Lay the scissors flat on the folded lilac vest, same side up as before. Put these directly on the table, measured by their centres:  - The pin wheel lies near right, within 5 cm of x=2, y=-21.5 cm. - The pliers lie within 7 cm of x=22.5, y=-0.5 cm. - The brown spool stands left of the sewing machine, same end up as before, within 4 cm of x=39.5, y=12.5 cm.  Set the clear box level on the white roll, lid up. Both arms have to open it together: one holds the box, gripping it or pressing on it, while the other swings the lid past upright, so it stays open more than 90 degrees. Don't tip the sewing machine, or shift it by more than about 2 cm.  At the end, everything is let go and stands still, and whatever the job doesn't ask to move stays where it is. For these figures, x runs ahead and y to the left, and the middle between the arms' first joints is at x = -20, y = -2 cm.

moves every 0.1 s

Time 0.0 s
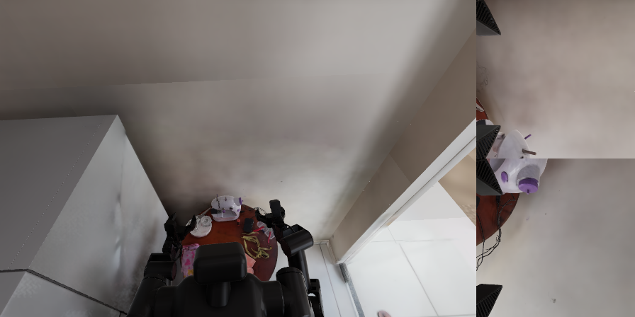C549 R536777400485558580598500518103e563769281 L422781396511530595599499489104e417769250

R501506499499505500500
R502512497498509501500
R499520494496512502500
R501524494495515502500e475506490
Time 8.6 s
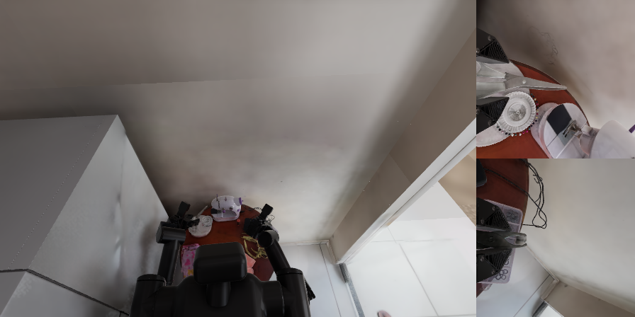C549 R540818394537582543577500436023e556770291 L429818402530578554587500451043e413771287

R464482497503494499490 L504490469502495499490e498504467
R461490497502494500490 L502497466501496500490
R458493499502493500490e489501507 L504501464500496500490
R474494501501495500490e497499507 L503501476500497500490
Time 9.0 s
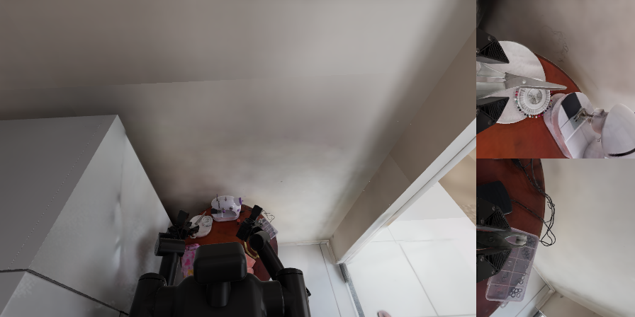C549 R527815392534581547581500442023e553770291 L429816391527578557590501456043e413772275

R474495501501496500490 L504500477500497499490
R469496500502495500490 L502499472500496500490e502498471
R458496498501493501490 L504500465500495500490e502497464
R473496500501496500490 L503500476
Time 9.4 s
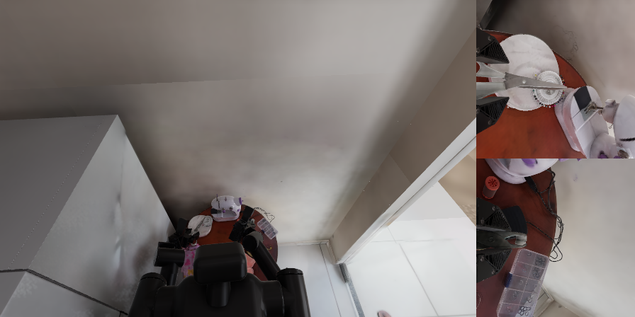C549 R516815392531581550585500447023e549771293 L430816381524577559592501461043e415772264

R474495501501496500490 L503501476500498500490
R469496500501495500490e491498509 L503499472500497500490
R459496499501494500490e488498511 L504500465500496499490
R474496500501496500490 L503500477500497499490
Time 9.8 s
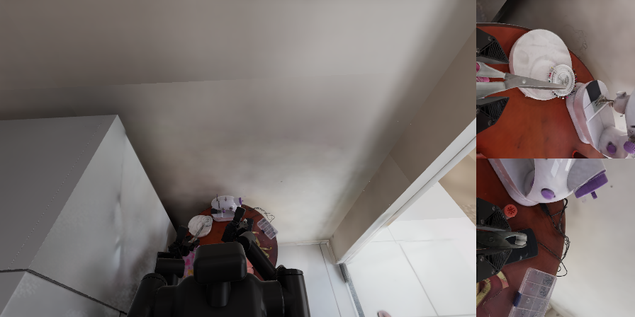C549 R503814391528581552588499453023e544770296 L432816369522577560594501465043e418769251

R473495501502495501490 L502501476500497500490e501491474
R468496500502495500490 L502499471500496500490e501487467
R459496498501494500490 L503500463500496500490
R472496500501496501490e493497511 L502500476
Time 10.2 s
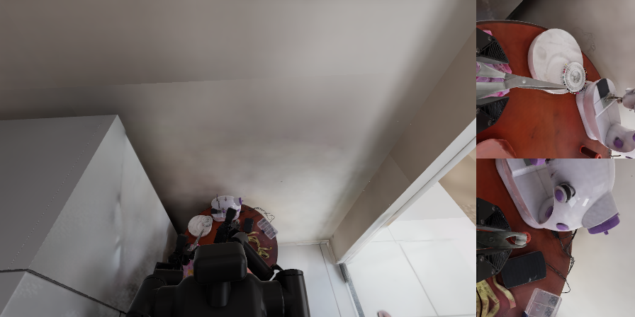C549 R491814391524580554591500459023e539770298 L433816358519577561595501469043e420764239

R475500502500496501490e494496513 L504501474499497499490
R471506503499495500490 L502499471500496500490e501479467
R462508502499494501490 L504501464500495500490e500472461
R472515504497496502490 L501508466497495501490
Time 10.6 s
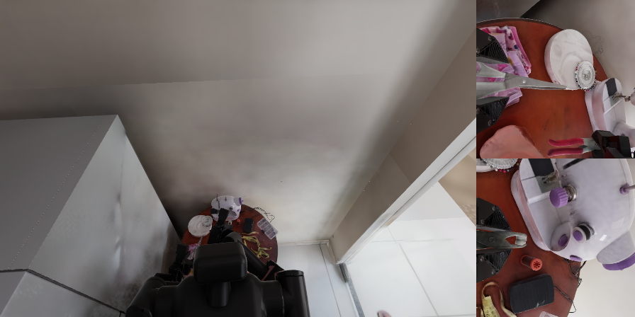C549 R480819391520582554594500465023e535768303 L433816347515577562597501475043e421757227

R485521506495499502490 L502514471495495500490
R493520508496500502490 L503512480496496500490
R493514508497499501490 L503510485497497500490e494491491
R494511506498499501490 L502509487498497500490e488492493
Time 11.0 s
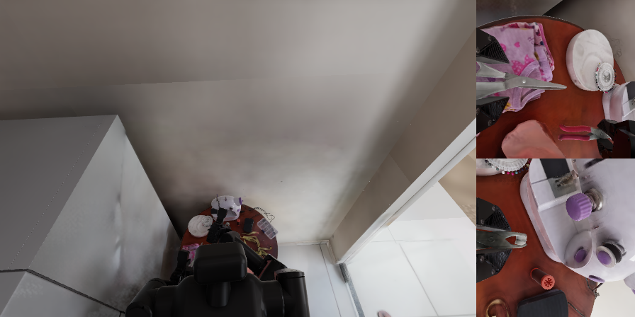C549 R477827392518586548594500465023e533766308 L434820340512580559598500481043e423753222

R496504506 L499505492
R498504503 L499506496
R497505502500500501490e504495511 L499508499499499501490
R497505502e505494513 L499509498e487502504
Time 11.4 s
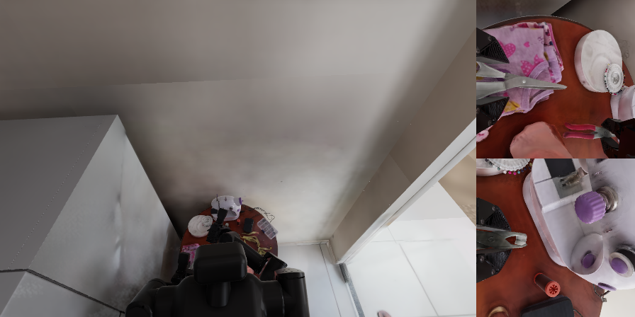C549 R476831393517587547594500465023e534765311 L434824337510581558599500483043e421752221

R500503506501499499490 L501507500499499500490e484502505
R498503504 L498507500
R498504503499500501490 L498507501499499501490
R496503502 L498506500
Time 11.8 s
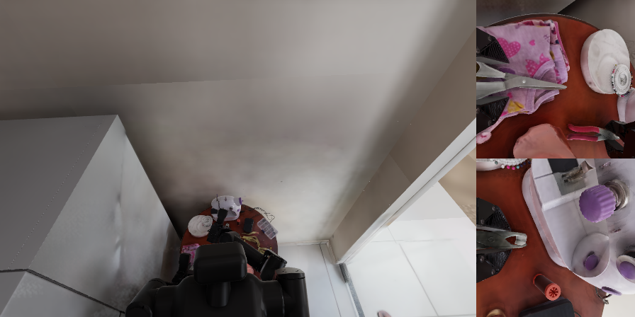C549 R477833393517587546594500466023e534764312 L434826336509582557599501484043e418752222

R497500503e502496509 L500502502e491502503
R497497503e503496508 Le490501503
R499496504 L498499502
R500497502 L499499502
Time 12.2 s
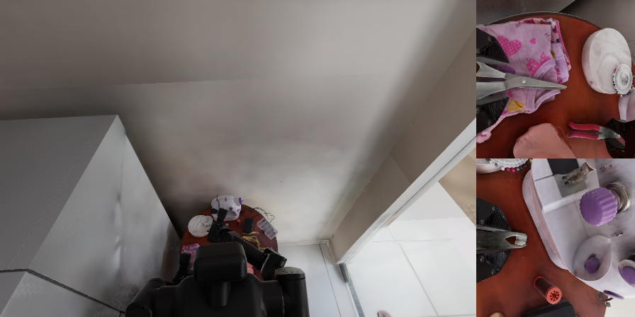C549 R476834393516587546594500466023e535763314 L434827336509582556599501484043e416752223

R500497502 L499499502
R499497502
R498497502
R499498501
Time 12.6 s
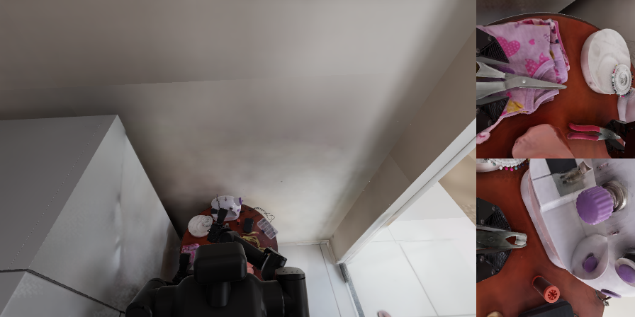C549 R476833394517587546594500466023e535763315 L434827337509582557599501484043e416752223

hold
hold
hold
hold
R500499500501500499533 L500500499500500500540
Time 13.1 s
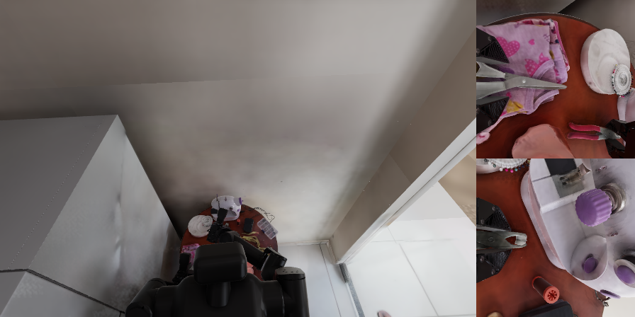C549 R476833394517587546594500466024e535763314 L434827337509582557599501484044e415752223

R499498500501500499533 L501499499499500499540
R499481498505500498529 L501486502502498499538
R500465496510500497513 L501472508506496499521e497492492
R505455497510495497500e525499503 L502463516508491499508e507498497
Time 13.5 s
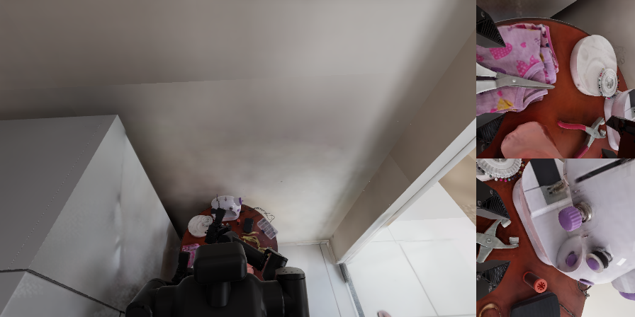C549 R476823394519582554594500466054e537763314 L434820339506579561599500489082e416752222

R513452499509491497500e536496508 L501460522507488500500
R512468505507494498500 L505473516505492499500
R504489501502498499500 L505488508503498498500
R500501498
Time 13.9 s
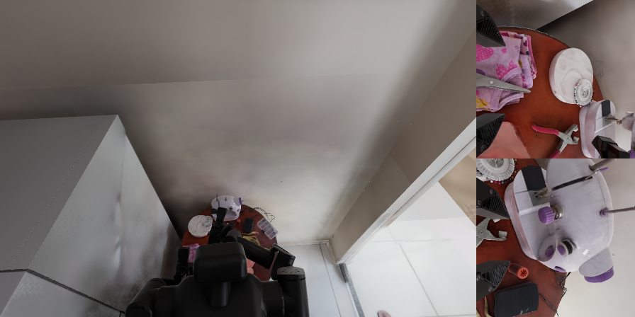C549 R479812394518578561596500472054e545762316 L435811344501575566600500498083e421753223

hold
hold
hold
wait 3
R512501499501495500535
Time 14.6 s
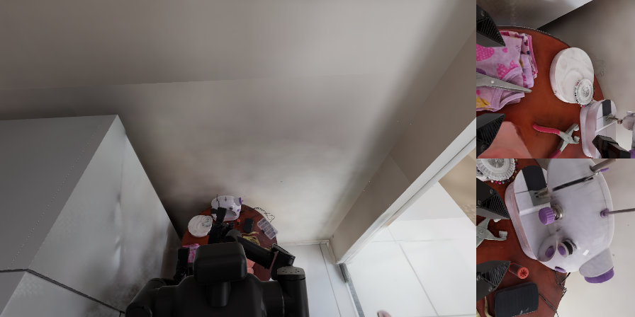C549 R479812394517577561596500474058e547762315 L435812344502576565600500497083e421753222

R523500498502490501535
R536501497502487500527
R537500496503485500511
R532499497502489500500
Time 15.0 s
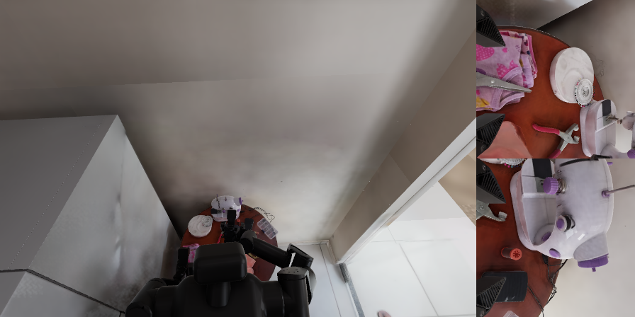C549 R491813393505576565600501492089e566759313 L435812344502576565600500497083e421753222

R532500496502489500500
R533499497503486500500e547483484
R535500498502489499500e540484485
R533500497501490500500
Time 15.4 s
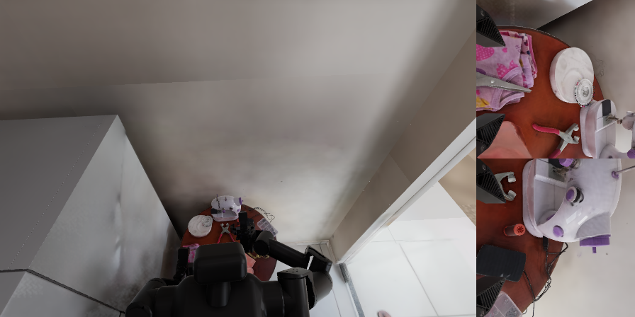C549 R503813391492574567600502510089e583752307 L435811344502576565600500497083e421753222

R534499497502487501500
R534500499502489499500
R535501498502489499500
R534500497503486500500
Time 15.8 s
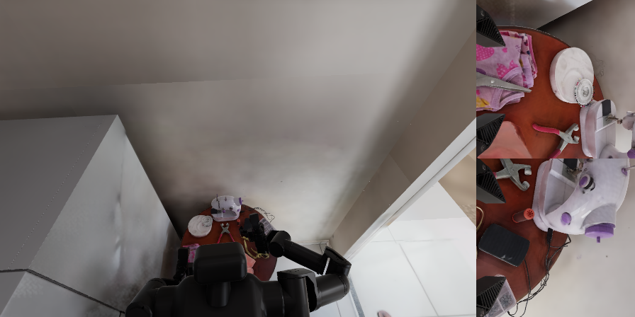C549 R514813389479572566596502529089e597741302 L435811344502576565600500497083e421753222

R536501498502489499500
R533501497501489500500
R534501497502487501500
R536503498502490499500
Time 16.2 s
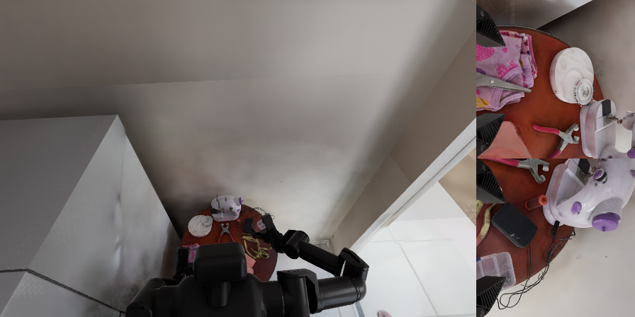C549 R527813388466570563589502545089e606729297 L435811344502576565600500497083e421753222

R536505496501490499500
R535504495501487500500
R537505497501489499500
R536506497501489499500
